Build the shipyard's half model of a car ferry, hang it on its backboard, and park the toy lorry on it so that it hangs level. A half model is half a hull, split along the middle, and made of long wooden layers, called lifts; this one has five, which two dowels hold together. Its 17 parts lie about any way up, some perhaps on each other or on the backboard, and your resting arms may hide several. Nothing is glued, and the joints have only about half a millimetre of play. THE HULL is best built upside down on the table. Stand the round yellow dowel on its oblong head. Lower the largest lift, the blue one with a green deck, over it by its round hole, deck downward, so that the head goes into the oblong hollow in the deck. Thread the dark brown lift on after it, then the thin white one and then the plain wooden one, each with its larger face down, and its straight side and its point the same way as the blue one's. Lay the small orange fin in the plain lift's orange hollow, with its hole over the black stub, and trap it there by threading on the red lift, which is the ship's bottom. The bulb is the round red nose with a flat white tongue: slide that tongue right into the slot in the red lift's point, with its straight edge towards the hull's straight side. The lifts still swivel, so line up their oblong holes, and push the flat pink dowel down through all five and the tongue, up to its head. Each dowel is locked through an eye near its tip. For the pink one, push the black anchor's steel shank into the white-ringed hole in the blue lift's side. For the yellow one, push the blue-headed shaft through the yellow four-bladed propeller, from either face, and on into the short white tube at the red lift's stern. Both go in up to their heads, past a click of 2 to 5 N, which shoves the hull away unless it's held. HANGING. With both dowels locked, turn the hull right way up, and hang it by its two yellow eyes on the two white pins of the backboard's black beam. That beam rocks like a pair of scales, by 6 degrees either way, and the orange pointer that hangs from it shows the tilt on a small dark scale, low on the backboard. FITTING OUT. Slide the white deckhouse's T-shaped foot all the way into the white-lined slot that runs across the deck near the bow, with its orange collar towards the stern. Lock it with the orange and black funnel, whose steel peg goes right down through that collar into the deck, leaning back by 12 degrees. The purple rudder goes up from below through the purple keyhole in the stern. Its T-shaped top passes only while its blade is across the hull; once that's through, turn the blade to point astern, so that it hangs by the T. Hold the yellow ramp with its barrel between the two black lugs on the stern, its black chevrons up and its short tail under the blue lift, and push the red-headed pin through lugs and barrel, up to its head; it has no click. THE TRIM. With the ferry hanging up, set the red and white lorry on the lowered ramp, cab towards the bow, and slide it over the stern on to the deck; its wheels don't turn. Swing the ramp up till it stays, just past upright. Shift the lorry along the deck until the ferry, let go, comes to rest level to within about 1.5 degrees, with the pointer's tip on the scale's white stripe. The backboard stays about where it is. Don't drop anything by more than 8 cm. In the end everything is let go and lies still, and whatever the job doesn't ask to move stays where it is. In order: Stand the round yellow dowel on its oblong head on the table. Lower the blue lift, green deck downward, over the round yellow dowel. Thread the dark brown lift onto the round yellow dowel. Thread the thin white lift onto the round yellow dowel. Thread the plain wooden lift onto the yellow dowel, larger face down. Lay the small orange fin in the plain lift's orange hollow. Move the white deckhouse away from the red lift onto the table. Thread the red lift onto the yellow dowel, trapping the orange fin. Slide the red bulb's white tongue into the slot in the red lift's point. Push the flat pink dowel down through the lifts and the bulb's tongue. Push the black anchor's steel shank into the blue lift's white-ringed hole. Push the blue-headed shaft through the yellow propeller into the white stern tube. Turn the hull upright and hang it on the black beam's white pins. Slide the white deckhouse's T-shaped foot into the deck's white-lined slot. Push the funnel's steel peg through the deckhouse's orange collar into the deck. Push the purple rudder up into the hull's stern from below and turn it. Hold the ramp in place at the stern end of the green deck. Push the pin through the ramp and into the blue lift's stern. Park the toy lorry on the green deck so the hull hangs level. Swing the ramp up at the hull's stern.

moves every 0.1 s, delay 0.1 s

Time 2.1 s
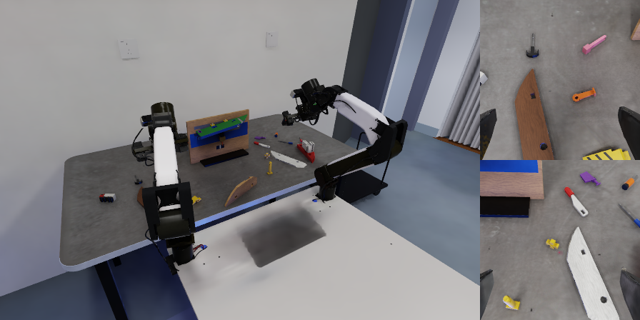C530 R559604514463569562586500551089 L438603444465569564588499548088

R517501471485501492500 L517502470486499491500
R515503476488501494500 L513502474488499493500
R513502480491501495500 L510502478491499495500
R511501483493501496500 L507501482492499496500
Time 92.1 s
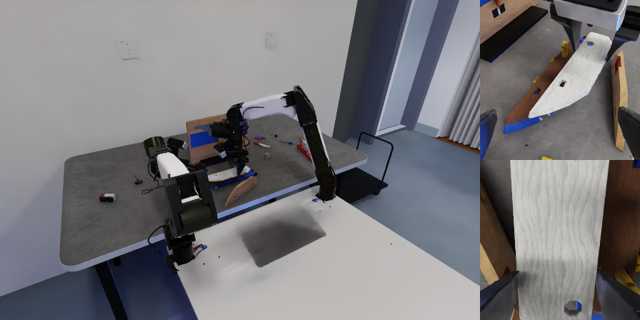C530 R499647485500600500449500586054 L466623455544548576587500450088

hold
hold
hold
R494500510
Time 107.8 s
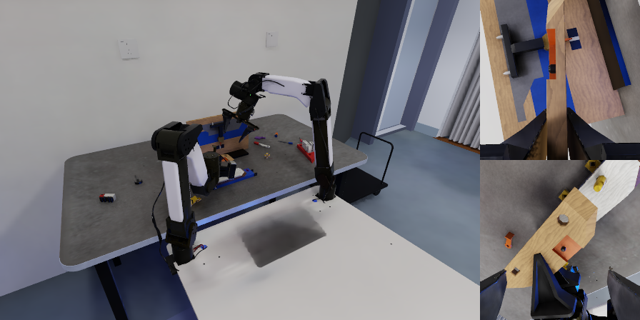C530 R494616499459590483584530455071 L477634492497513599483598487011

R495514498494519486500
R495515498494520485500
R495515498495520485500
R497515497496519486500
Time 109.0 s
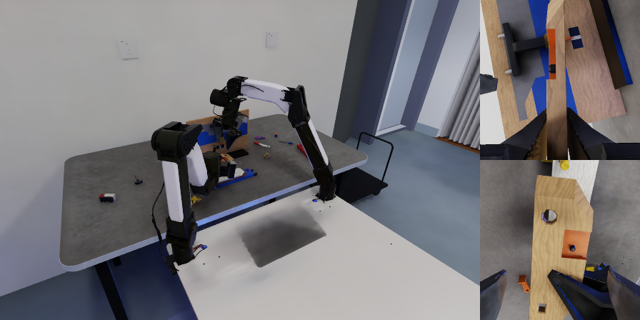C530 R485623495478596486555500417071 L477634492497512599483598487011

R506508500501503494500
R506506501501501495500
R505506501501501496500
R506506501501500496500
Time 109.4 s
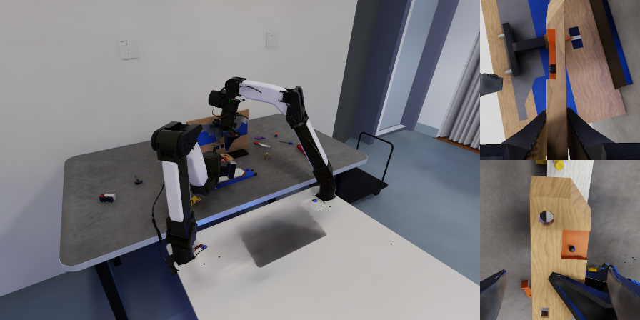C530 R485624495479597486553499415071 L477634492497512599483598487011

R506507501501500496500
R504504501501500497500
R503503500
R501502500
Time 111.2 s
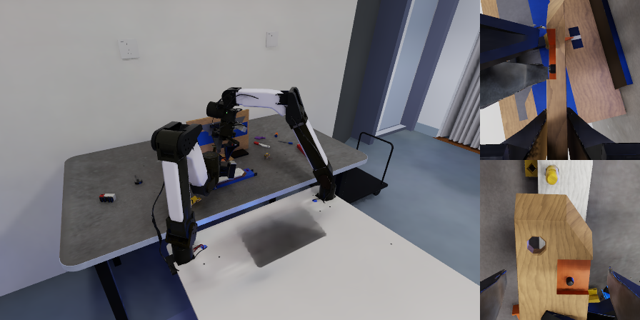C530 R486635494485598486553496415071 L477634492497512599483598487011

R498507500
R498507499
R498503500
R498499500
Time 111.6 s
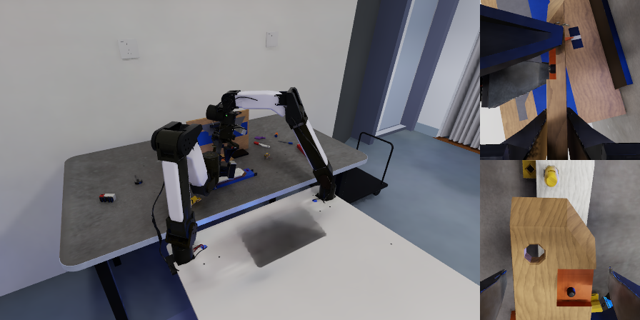C530 R485637494485598486553496415071 L477634492497512599483598487011

R499499501500500501460
R499499500500500501460
R499498500500500501460
R499498499500500501460
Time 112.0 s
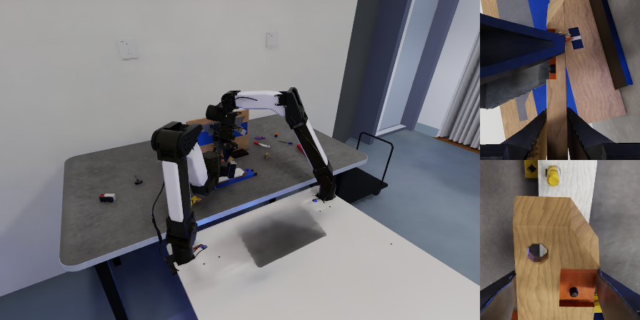C530 R485637494485598487552496415054 L477634492497512599483598487011

R499499499500500501460
R499499500500500501460
hold
hold
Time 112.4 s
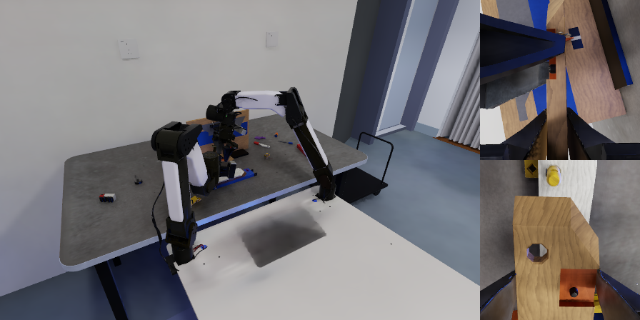C530 R485637494484598487552497415054 L477634492497512599483598487011

hold
hold
L500500500500500500514
L500500500500500500513
L500500500500500500510
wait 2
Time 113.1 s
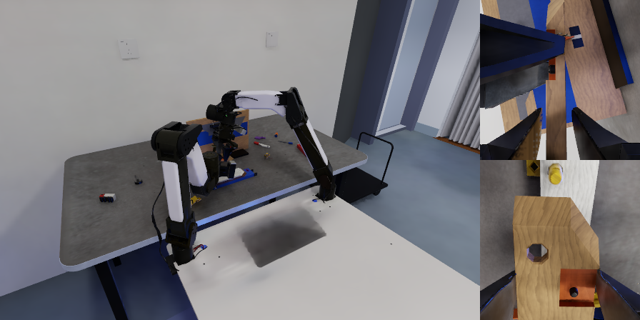C530 R485637494484598487552497415054 L476633492496512599483598488023

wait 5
L501499488
L501498477
L500498474498501497540
L498498476495501493540
L496500487492502487540
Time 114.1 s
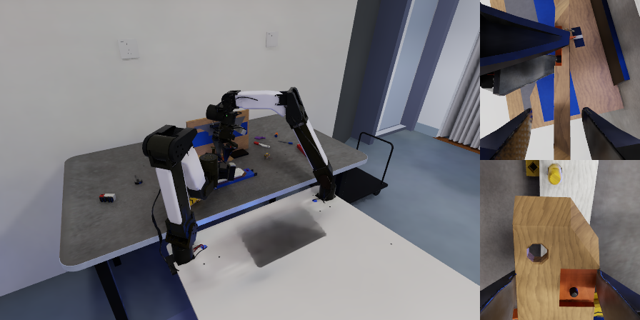C530 R485637494484598487552497415054 L476630483498512599487598488056

L495504497489503483533
L494504502488503481520
L494502503489503480507
L494501501488502479500
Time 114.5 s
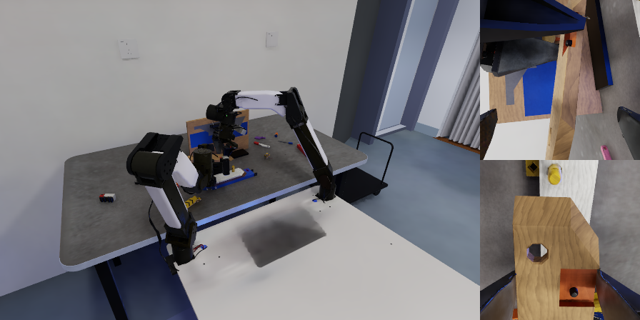C530 R485637494484598487552497415054 L473630483504524597509597476088

L495500499488502479500
L495499496489501479500
L494498494489501479500
L495496492489500479500
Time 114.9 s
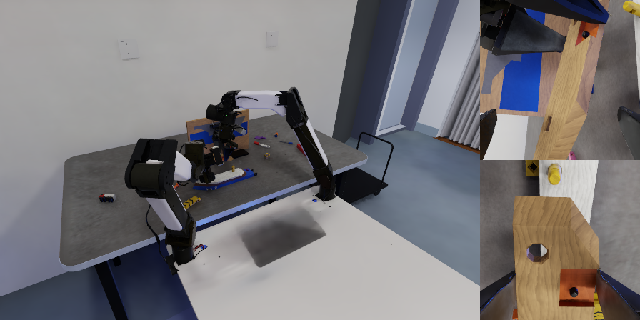C530 R485637494484598487552497415054 L470628482511534593534587464088

L496495490489500479500
L497494487489500479500
L497493486489499479500
R511508493502500496490 L498494485489499481500
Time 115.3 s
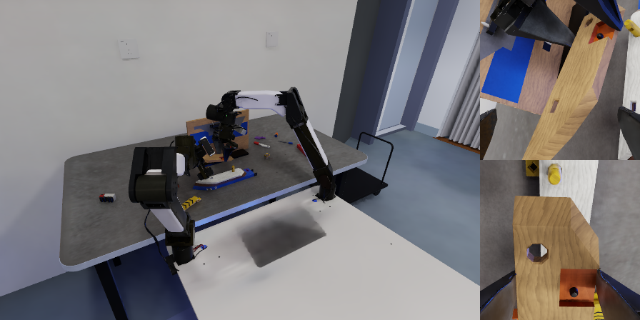C530 R485637494484598487552497415054 L467625478519541589555571456088

R521517486505501492490 L499495485490499483500
R521518485506501492490 L500496487492500485500
R521517489508501493490 L501496486493499486500
R525518491509501493490 L501496484493499485500
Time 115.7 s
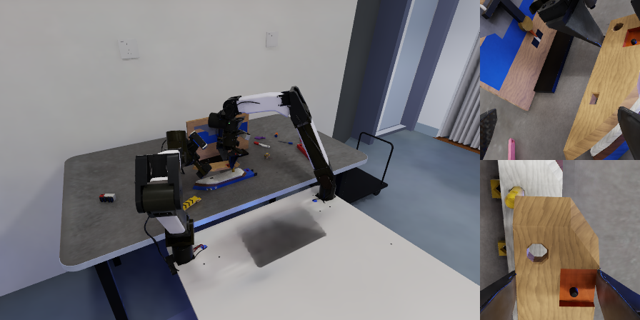C530 R494644488495599491553495415054 L465623474525546585569554451088

R524516492508501493490 L501496485493499486500
R512508497505502497490 L502497481492499484500
R502501502503502500490 L502498477491499482500
R499498504 L503501476490499482500
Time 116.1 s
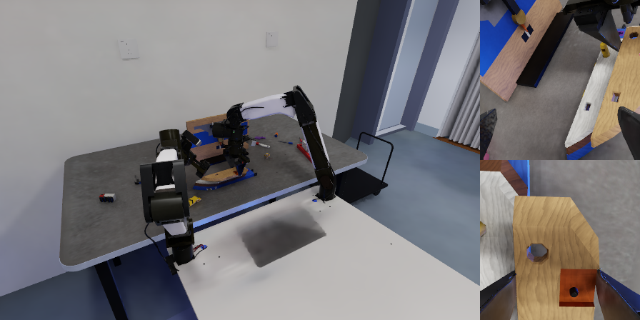C530 R500648485501600497552497415054 L464622467531548582579534450088

R500499503 L504503478491500484500
R500499503 L504503481493500487500
R500500503 L504501488496501491500
L505501490497501492500
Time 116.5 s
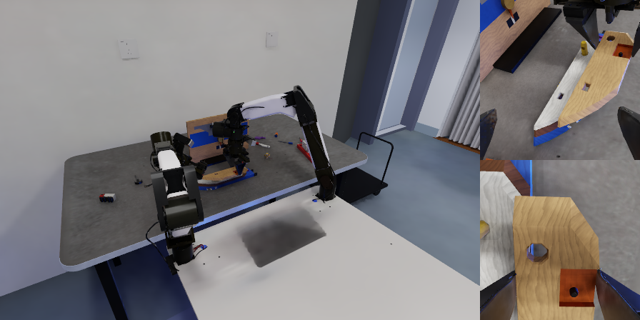C530 R500648485500600498552498415054 L464623461537550578585516450088

L505501490498500493500
L505501489498500493500
L504501490497500493500
L504501490497501493500
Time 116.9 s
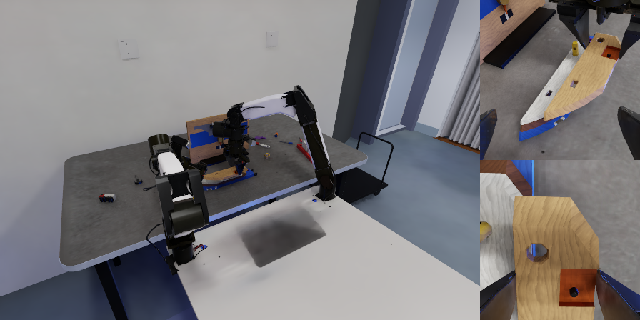C530 R500648485500600498552498414054 L465624458540549577587508451088

L504501490497501493500
L504500493499501495500
L504500496500501497500
L503499497
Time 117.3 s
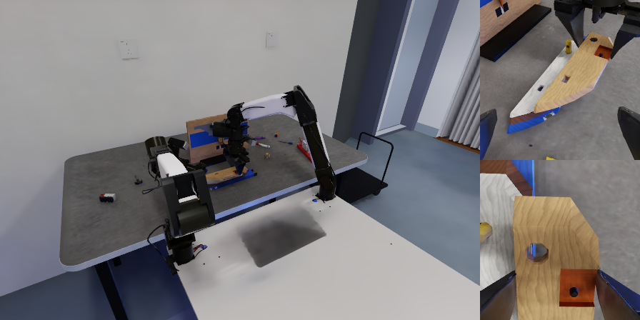C530 R500648485500600498552498414054 L465624456542549576587501451088

L502498498
L503498498
L503499499
L502499499
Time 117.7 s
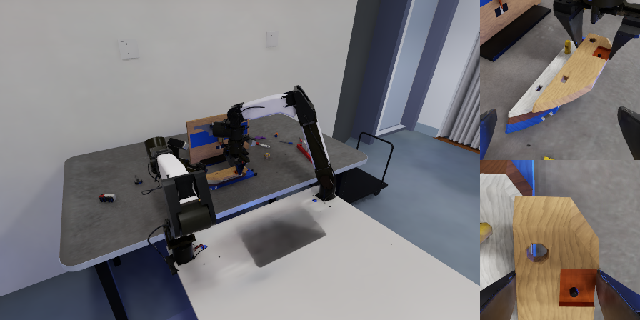C530 R500648485500600498552498414054 L466624455543548576587501451088

hold
hold
hold
hold
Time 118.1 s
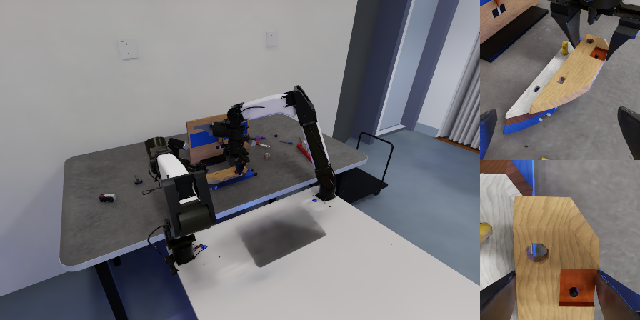C530 R500648485500600498552498414054 L466624455543548576587500451088

R494500509
R488500519501500499490
R492502515
R496503512
R494502511
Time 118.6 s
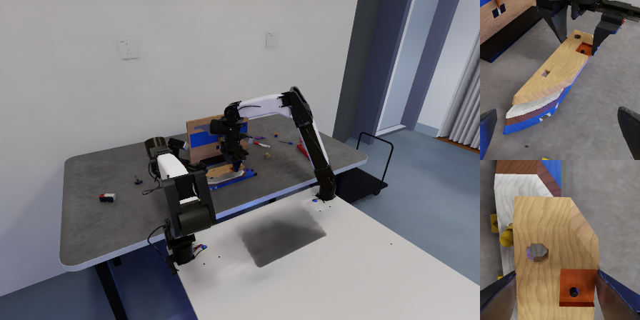C530 R496647491500600500551500414054 L466624455543548576587500451088

R493502513
R496502509
R498503504
R499504502
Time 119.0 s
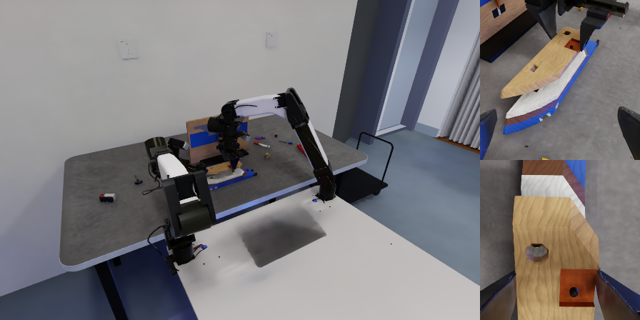C530 R494648496500600500551500414054 L466624455543548576587500450088

R500504501
R500504500
R500504499
R500504499
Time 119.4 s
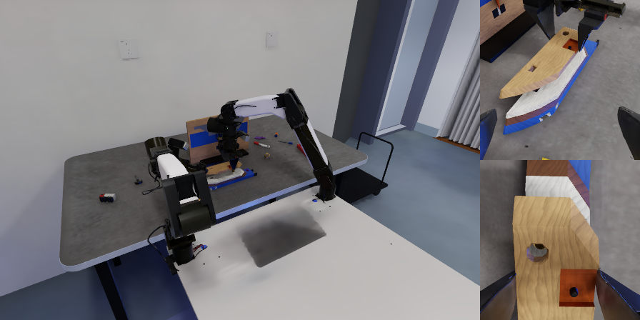C530 R494648496501600500551500414054 L466624455543548576587500450088

R500505499
R500507499
R500509499
R499509499
R499509499
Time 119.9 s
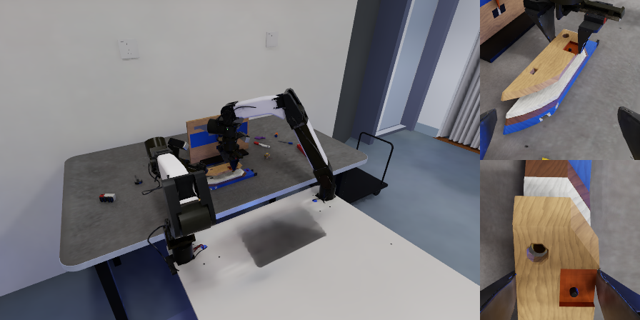C530 R494650496501600500551500414054 L466624455543548576587500450088

R499509499
R500507499
R500504499
R500503499
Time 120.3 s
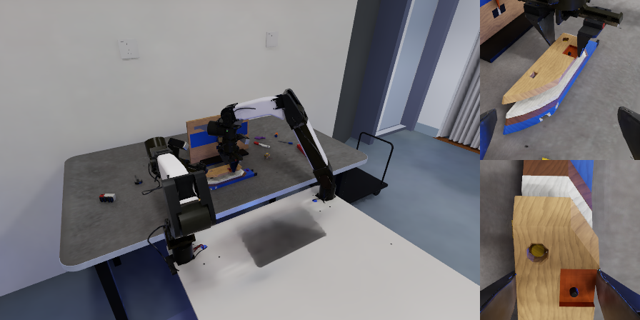C530 R494652496501600500551500414054 L466624455543548576587500450088

R500503499
R500503499
R500503499
R500502499
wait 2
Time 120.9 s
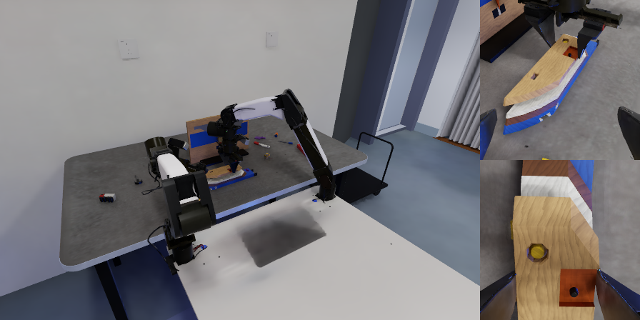C530 R494652496501600500551499414054 L466624455543548576587500450088

hold
R500504500
R500507500
R499509500
R499506500
R499505500
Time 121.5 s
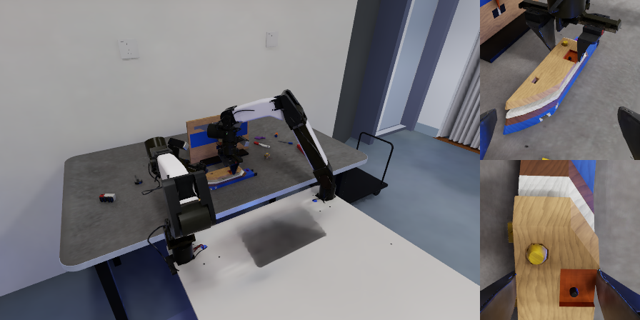C530 R494655496501600499552499414054 L466624455543548576587500450088

R500505500
R500506500
R500507500
R499504500
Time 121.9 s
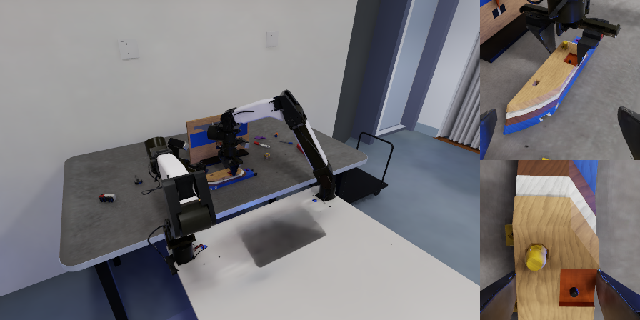C530 R494657496501600499552499414054 L466624455543548576587500450088

hold
hold
hold
R500501500499500500514
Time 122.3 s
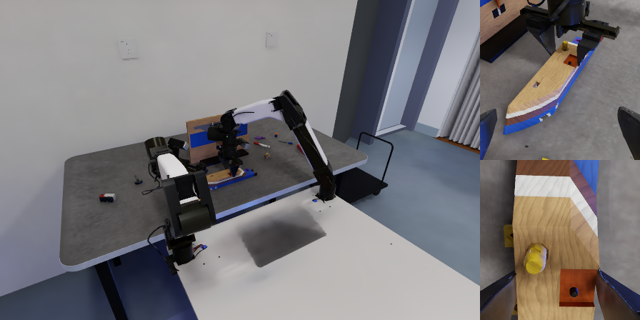C530 R494657496501600499552499414054 L466624455543548576587500450088

R500501500499500500513
R500501500500500500511
R500500501
hold
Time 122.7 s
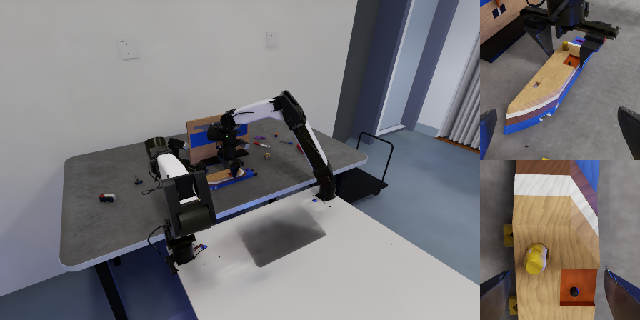C530 R493657496501600499552499414066 L466624455543548576587500450088

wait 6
R501488500 L489503510493499505460
R500476500 L478505520487499509460
R501481499 L482507515490499508460
R505479500499493503523 L483512513489500509479
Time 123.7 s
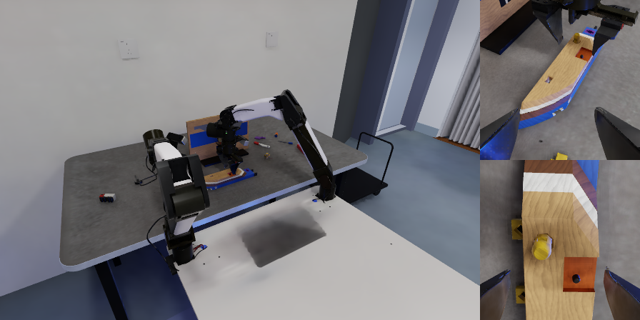C530 R493652496501600499552499414066 L461624460539558571587502451042

R508474502497486506523 L478514518486501511491
R505478502497489505512 L482512514489500509500
R506485502498488506500 L483515512488501509500
R508488500498483508500 L480518516485503511500
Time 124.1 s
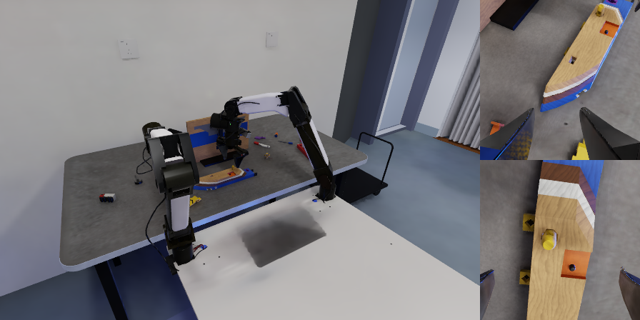C530 R496645497496600497563500422088 L454627466533572562586504450034

R507484502498480511500 L475525519483504513500
R505484504499479512500 L475527516482505513500
R506486503500479512500 L477529514482507512500
R506485502501479513500 L478530513482508512500
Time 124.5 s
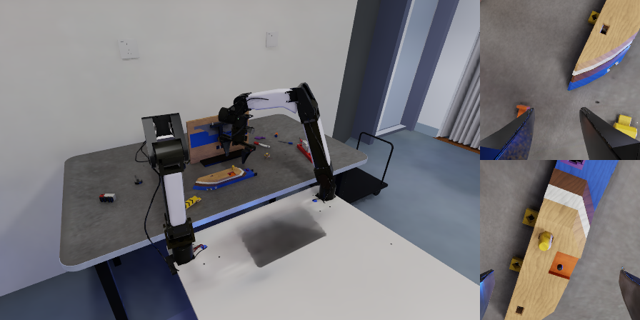C530 R500640499485599493580507440088 L445636475524587543582505444034

R506485502503479513500 L479532510482508512500
R506486502503479514500 L480532509483509511500
R506486501504479514500 L482533507482510510500
R505486501505480514500 L482533506482510510500
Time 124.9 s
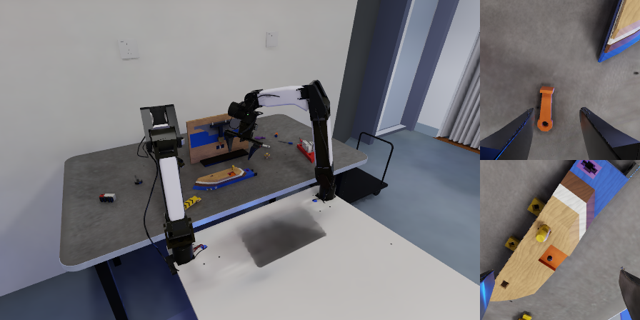C530 R504636500473596490590521461088 L437648480514597521575503434034

R505487501507480514500 L490522501488507506500
R505487500507480514500 L497510497494503503500
R505487500508480514500 L500502496
R505487500509481514500 L500503497
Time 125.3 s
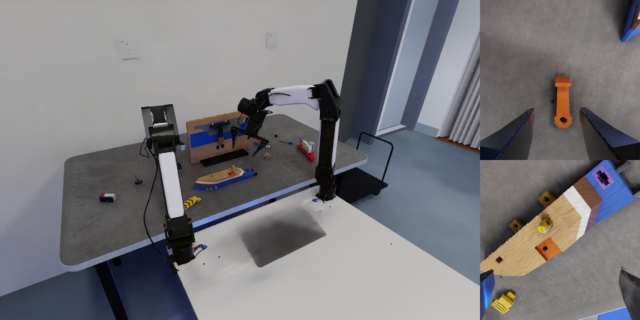C530 R508632500462592489592536485088 L434652481510599512571502430034

R506487500510481514500 L500503497
R506487500510481514500 L501503497
R505488499511481514500 L501503498
R505488499512481514500 L500502498
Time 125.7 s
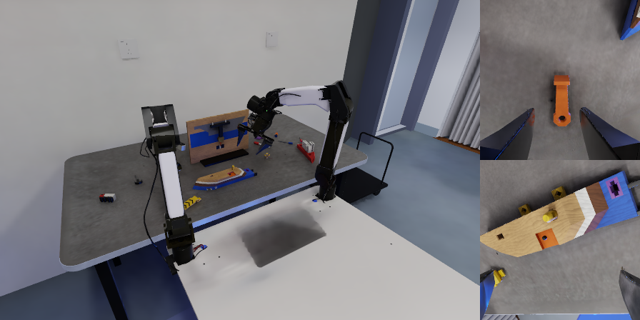C530 R512630500452587489587549510088 L434653481510599511571501429034

R504488499513482514500
R504488498513482514500
R505489498514482513500
R505489497515482513500
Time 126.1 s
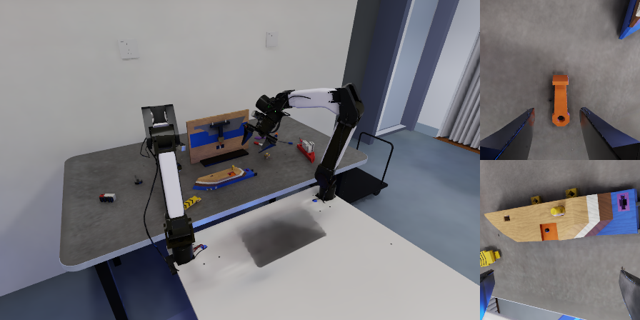C530 R516628499443582490575556535088 L434653481510599511571501429034

R504489497516483513500
R504489497516483514500
R504489498516484514500
R504490497516484513500
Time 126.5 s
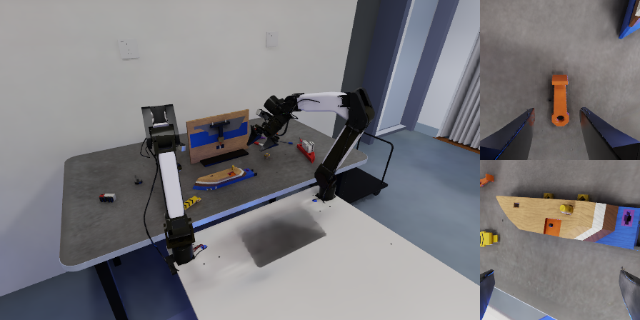C530 R519626498435576493559556558088 L434653481510599510571501429034

R504490496517484513500
R504490496518484513500
R503490496519484512500
R503491496519485512500
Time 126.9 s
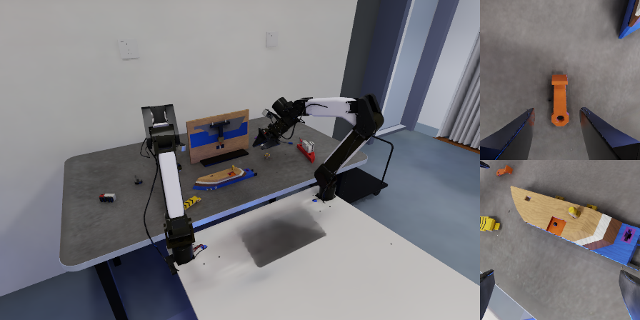C530 R523625497428569495541549577088 L434653481510599510571500429034

R504491495519485512500
R504491495520485512500
R503492495520486512500
R503492495520486512500
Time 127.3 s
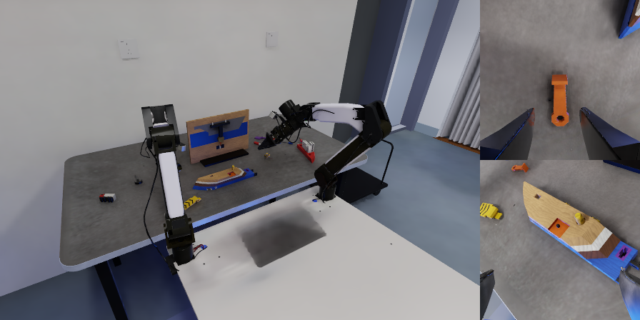C530 R526625495422562497523534591088 L434653481510599510571500429034

R500491496514490509500
R500492496513491508500
R502493495515491508500
R501493495514491508500
